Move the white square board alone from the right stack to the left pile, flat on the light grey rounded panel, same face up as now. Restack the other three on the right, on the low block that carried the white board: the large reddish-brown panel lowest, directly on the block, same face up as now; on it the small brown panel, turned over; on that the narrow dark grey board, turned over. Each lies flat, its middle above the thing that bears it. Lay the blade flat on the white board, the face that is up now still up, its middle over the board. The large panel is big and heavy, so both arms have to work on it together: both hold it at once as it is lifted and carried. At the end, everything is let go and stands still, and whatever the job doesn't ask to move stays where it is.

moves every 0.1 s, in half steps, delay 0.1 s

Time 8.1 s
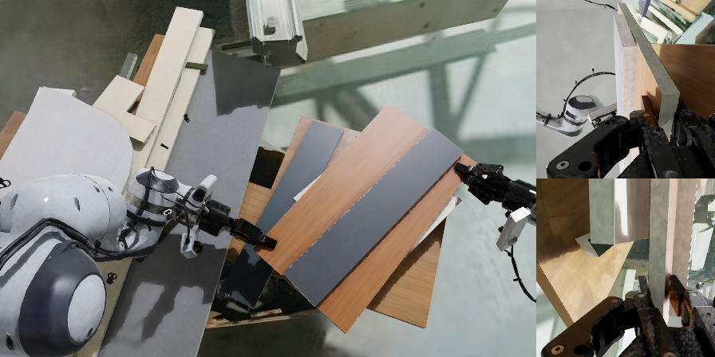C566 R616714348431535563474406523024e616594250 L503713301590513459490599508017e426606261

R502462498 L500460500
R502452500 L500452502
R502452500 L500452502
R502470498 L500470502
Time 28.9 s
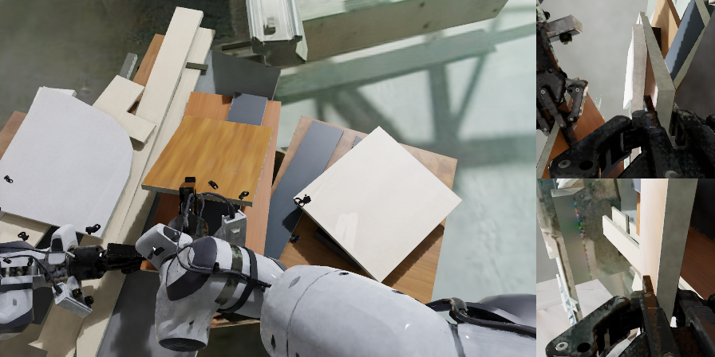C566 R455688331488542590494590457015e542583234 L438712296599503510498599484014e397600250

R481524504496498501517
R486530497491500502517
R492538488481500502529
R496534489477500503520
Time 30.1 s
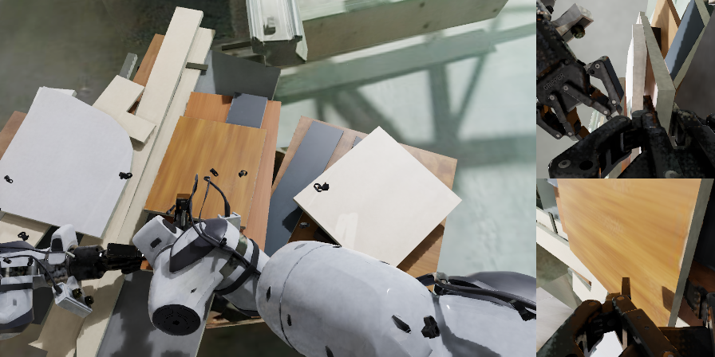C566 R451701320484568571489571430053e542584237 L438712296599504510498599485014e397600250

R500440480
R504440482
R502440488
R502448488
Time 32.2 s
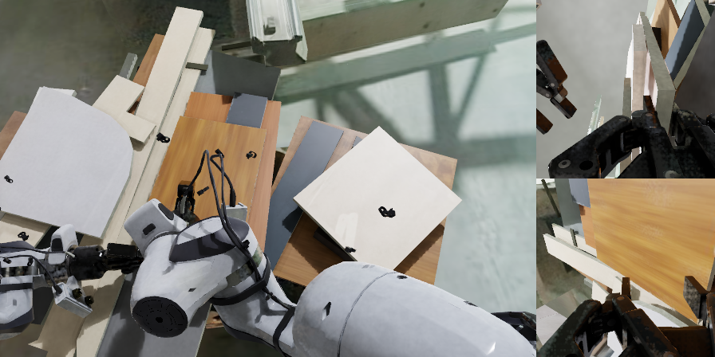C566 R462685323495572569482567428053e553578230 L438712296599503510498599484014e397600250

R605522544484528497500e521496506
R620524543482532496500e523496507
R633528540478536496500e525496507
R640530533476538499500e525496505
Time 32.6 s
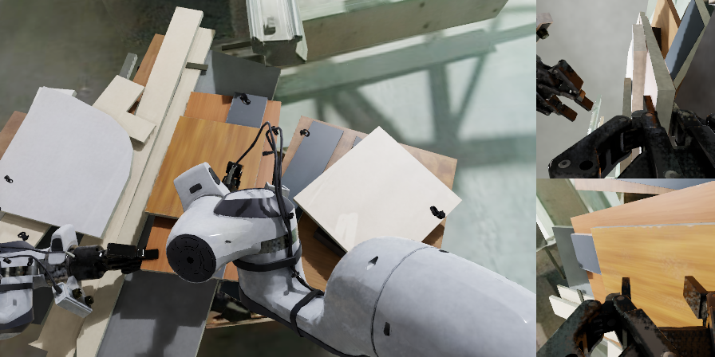C566 R488691332513581558466558426053e558577232 L438712296599503510498599484014e397600250

R647530522473540501500e528494504
R653532509473540503500e531494500
R654534497470542506500e531494498
R648534484469544512500e529494496
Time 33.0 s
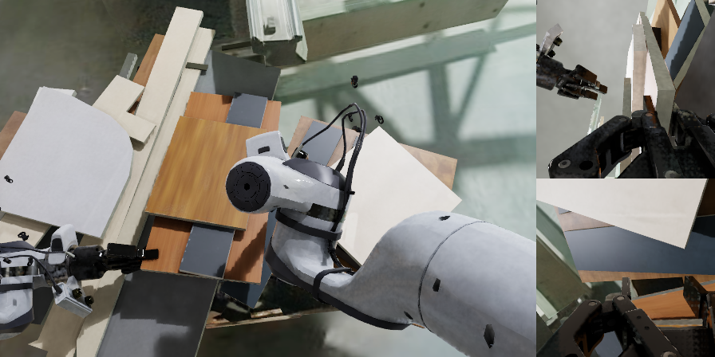C566 R521698335526591533441542431053e564576232 L438712296599503510498599484014e397600250

R644532473469546514500e530494494
R637528461468544518500e530494492
R624528452471544523500e529494490
R611524445474546527500e527494487
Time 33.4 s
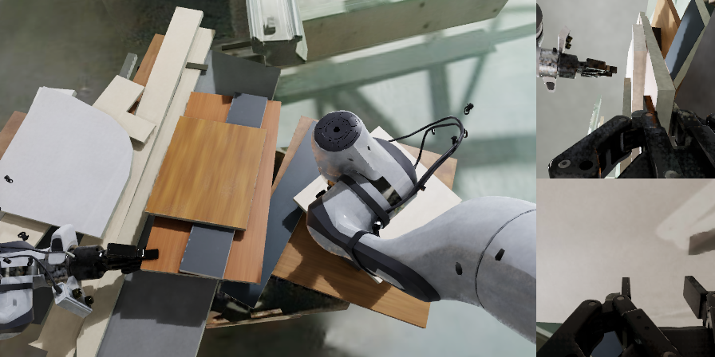C566 R551705327520598502416518449053e570575231 L438712296599503510498599485014e397600250

R596522440476546530500e526494485
R582518441479544534500e524496484
R571512445485544536500e522496484
R560508449488544536500e519496479
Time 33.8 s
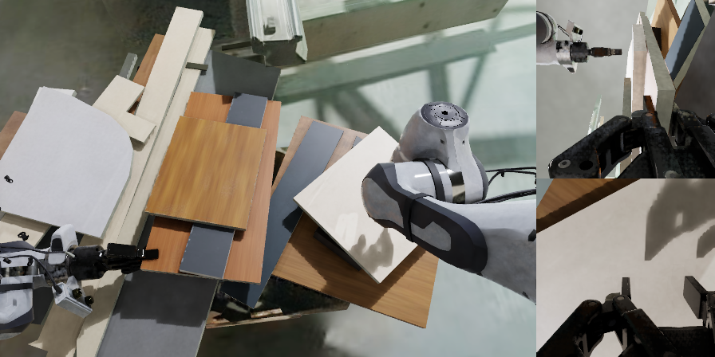C566 R570709314493598484402490482053e576574228 L438712296599503510498599485014e397600250

R546502454494544538500e515496479
R538500465498544538500e510496482
R536496473504542538500e508496481
R532492482507540534500e506498483
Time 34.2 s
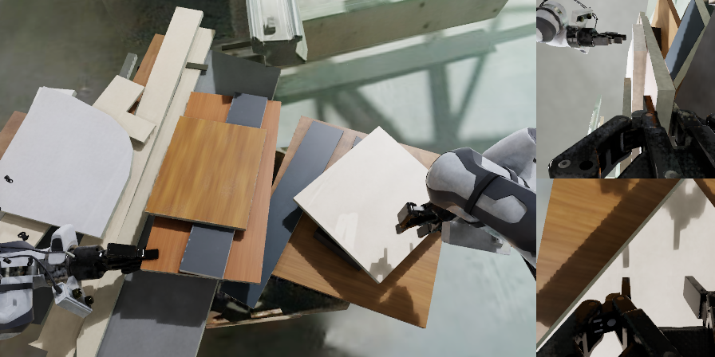C566 R580709306461592489408463515053e579573224 L438712296599503510498599485014e397600250

R531488490512540531500e504498480
R530486494512538529500e504498482
R531484500515536526500e501498484
R534484503516534522500e501498486
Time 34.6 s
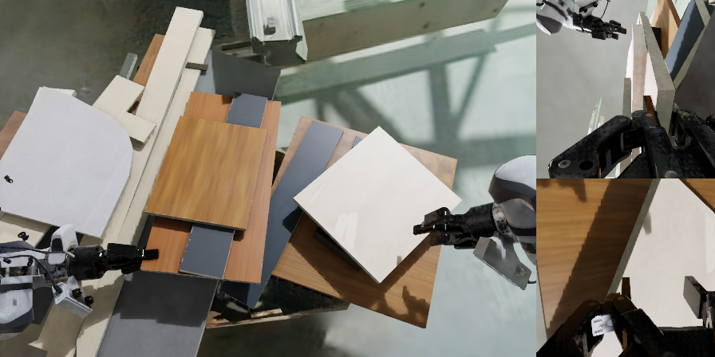C566 R586706304442581511426442535053e580572220 L438712296599503510498599485014e397600250

R532484504517532518500e499498485
R529484506515528515500e499498487
R531484506514526513500e498500491
R529486506512522511500e499500494
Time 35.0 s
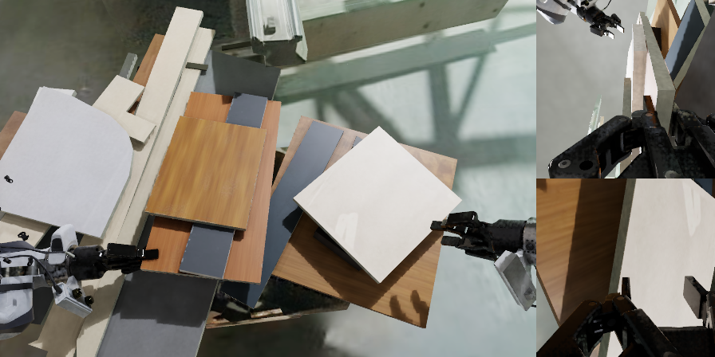C566 R593703306438571533443430542053e580572218 L438712296599503510498599485014e397600250

R522490502511516506500e497500493
R516492503507512504500e499500494
R510496502504508503500e499500496
R504500501e500500500
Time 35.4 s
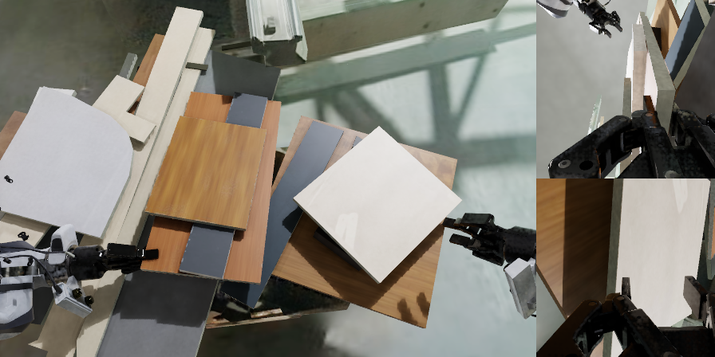C566 R597701306439567543449425543053e579572217 L438712296599503510498599485014e397600250

hold
hold
hold
hold
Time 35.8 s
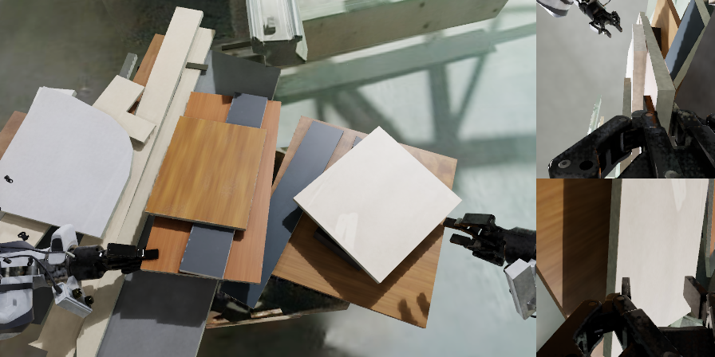C566 R597701306439566543450425543053e580572217 L438712296599503510498599485014e397600250

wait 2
R502504500502500502500
R502508500505500505500
R500518500512500513500
R500526500514500519500
R502534500518500524500
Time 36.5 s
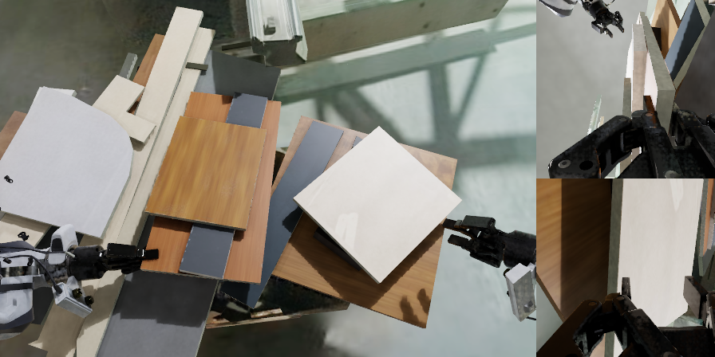C566 R596705306434558547456419539053e587574223 L438712296599503510498599484014e397600250

R504536503519502524500
R502538502521502525500
R500538502521500525500
R499536506519500524500
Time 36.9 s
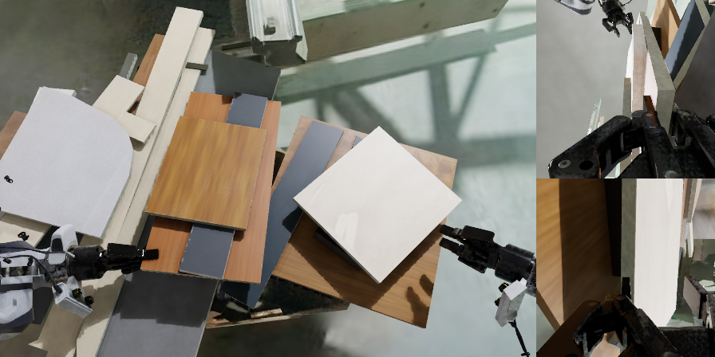C566 R596713306425538555473407526053e603581235 L438712296599503510498599484014e397600250

R496534507518502524500
R483528513513500517500
R476522519510500510500
R465514530505500505500
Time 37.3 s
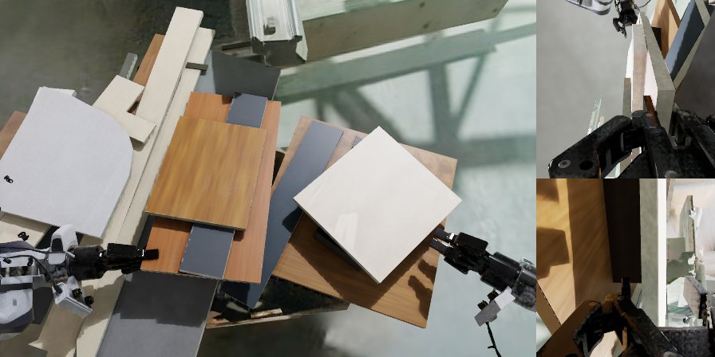C566 R594719308422522559486402517053e615590244 L438712296599503510498599484014e397600250

R461510531
R466510526
R473508521
R485504511
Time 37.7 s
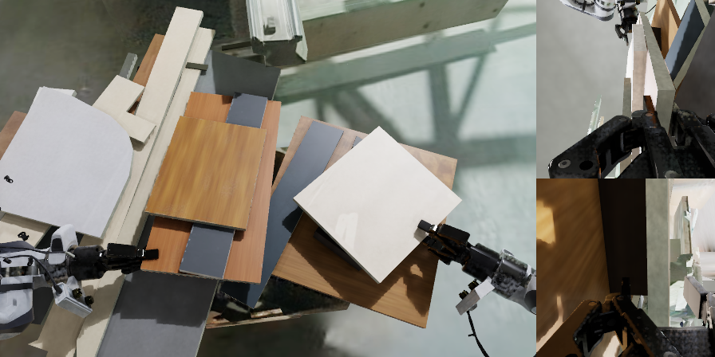C566 R587721314422520559487402516053e616592248 L438712296599503510498599484014e397600250

R493504505
R498502502500500500460
R496502501500500500460
R498502502500500500460
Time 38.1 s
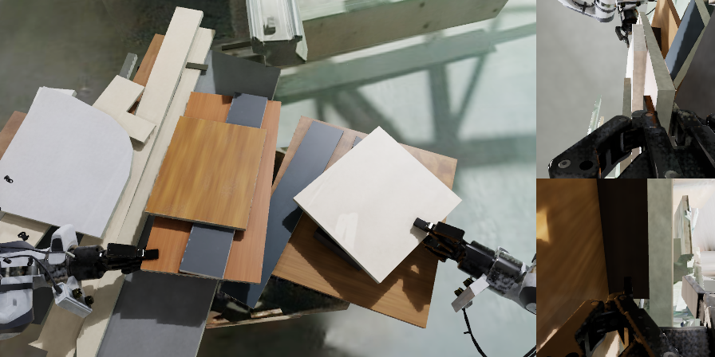C566 R586721315422520559487402516040e615593249 L438712296599503510498599484014e397600250

R498502502500500498461
R500500502500500498470
R498504500498500498475
R498504500498500500475
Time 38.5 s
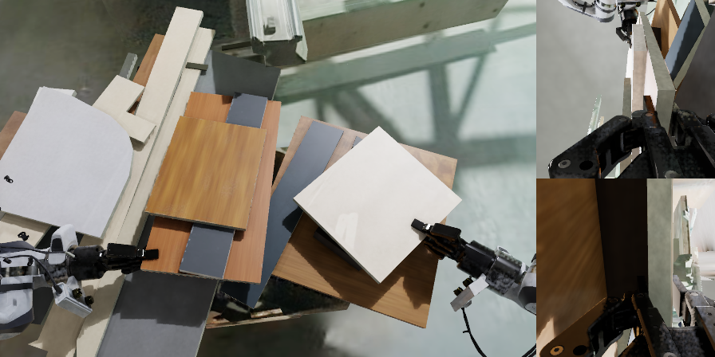C566 R585721315422519559487402515026e615592248 L438712296599503510498599484014e397600250

R498504500498500500475
R498494500500500500490
R498482500504500503490
R498460502509500508490
R498446502510498510476
R498444502510498510480
R496440499512500513482
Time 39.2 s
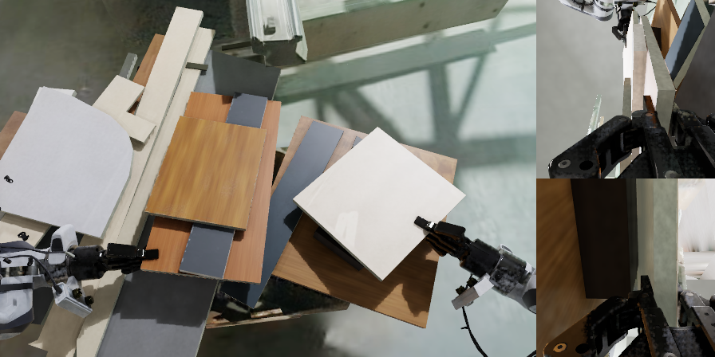C566 R585714315421513560491401509019e615591247 L438712296599503510498599484014e397600250

R496434497515500515481
R496428499517500516481
R498450502511498508490
R498472502505500505490
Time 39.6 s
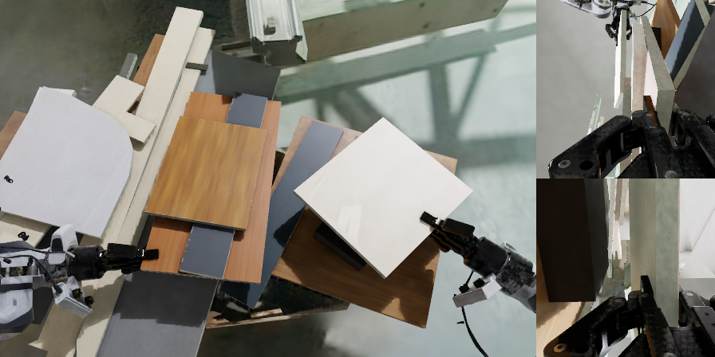C566 R585704315421502561499400501019e615590244 L438712296599503510498599484014e397600250

R496484499
R496484501
R500482502
R499482504
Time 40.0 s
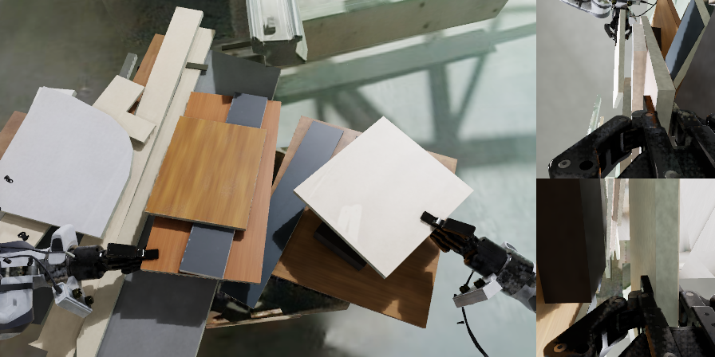C566 R585704315421502561498400502019e614589244 L438712296599503510498599484014e397600250

R500482502
R498482502
R498482502
R498482502
R498482502
R498482502
R500486502
R502492500
R500494500
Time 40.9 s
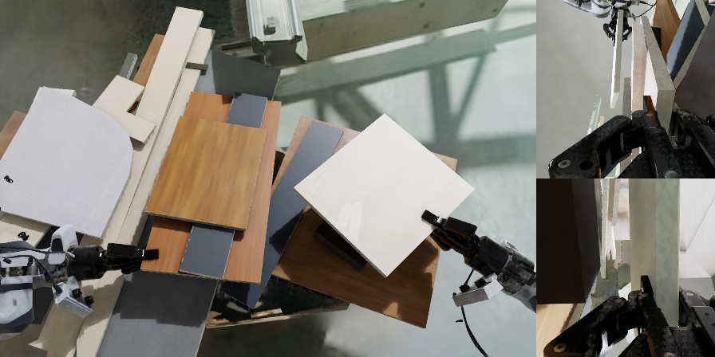C566 R585703315421500561500400500019e614589244 L438712296599503510498599484014e397600250

R498496500
R498496500
R500496500
R500496500
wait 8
R493496503
R487494505
R462482517498498498490
R444476525
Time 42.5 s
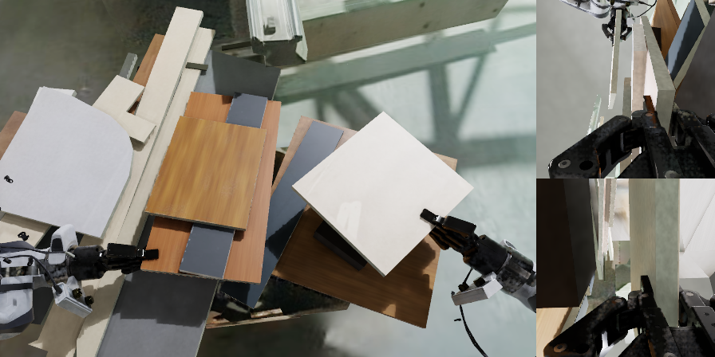C566 R582700316420499560501400500019e612587243 L438712296599503510498599484014e397600250

R447480522
R451482521
R455482521498500500490
R443474527
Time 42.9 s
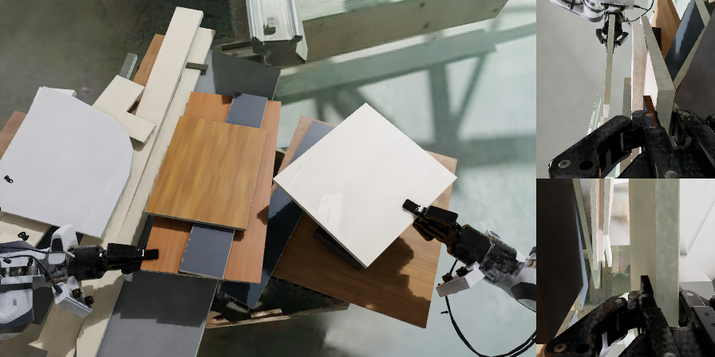C566 R571695321420500560500400500019e604583242 L438712296599503510498599484014e397600250

R433474527497498495490
R439478526
R444478525498500498490
R441482529498498498490
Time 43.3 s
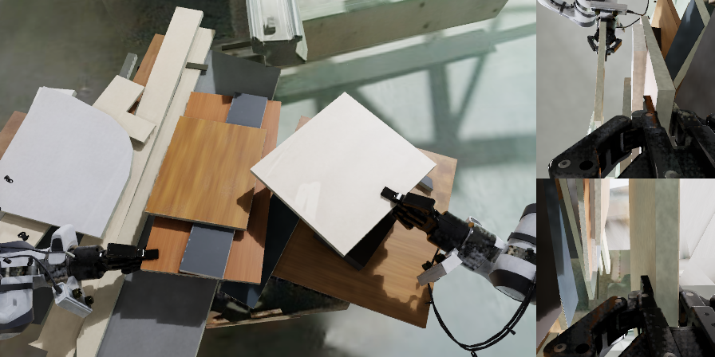C566 R557690326419502558498400501019e595579240 L438712296599503510498599484014e397600250

R439488530
R439492530496500497490
R437492528496498497490
R441496531
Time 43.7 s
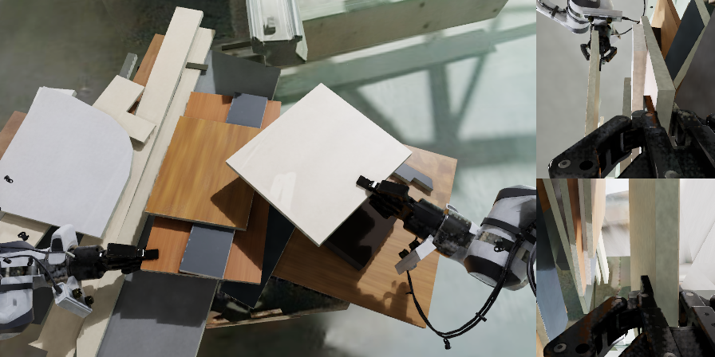C566 R544687331417504556497400503019e588578239 L438712296599503510498599484014e397600250

R438496532498498498490
R436498532498498498490
R436500532496498497490
R438500534496500497490
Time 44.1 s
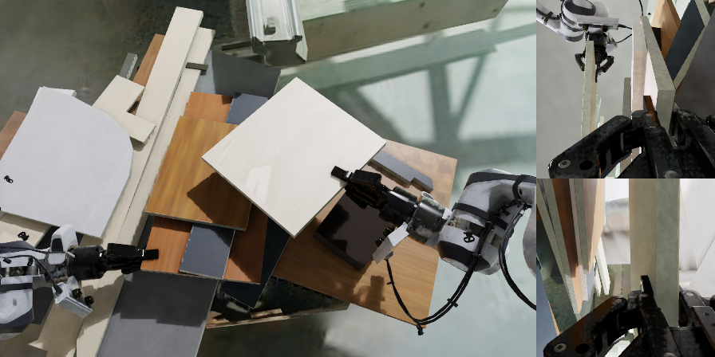C566 R530686336416507554495400504019e584578241 L438712296599503510498599484014e397600250

R436498532496498497490
R436498532
R436498534499498496490
R436498534499498496490
